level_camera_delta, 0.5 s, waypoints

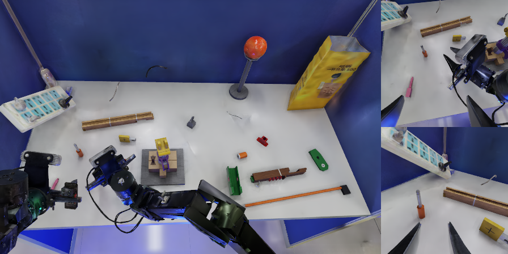R -225 764 365, -65 17 74, 75 -3 66, 31. L -267 617 228, 7 69 72, 100 0 -10, 71. Camera 853, 7 84 54, 100 -8 0

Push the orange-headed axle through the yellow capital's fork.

R439526527491467494501 L499500502500499500501
